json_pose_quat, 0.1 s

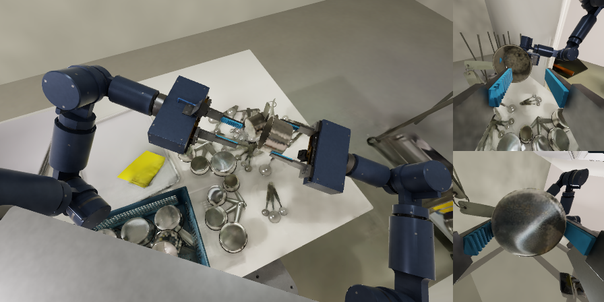R 451 -24 288, 0 97 24, -99 4 -16, 80. L 415 78 320, 1 -97 -26, -100 -1 1, 46. Base. Head 15 60. Camera 152 21 709, 48 14 -87, 27 -96 -1
{"right": {"position": [0.451, -0.024, 0.288], "rotation": [0.601, -0.471, 0.397, 0.509], "gripper": 0.080}, "left": {"position": [0.415, 0.078, 0.320], "rotation": [0.431, 0.564, -0.558, 0.430], "gripper": 0.046}, "base": [0.000, 0.000, 0.000], "head": [0.263, 1.046]}

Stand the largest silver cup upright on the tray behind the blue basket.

{"right": {"position": [0.452, -0.020, 0.292], "rotation": [0.605, -0.465, 0.393, 0.513], "gripper": 0.064}, "left": {"position": [0.414, 0.075, 0.321], "rotation": [0.433, 0.562, -0.558, 0.430], "gripper": 0.045}, "head": [0.260, 1.044]}
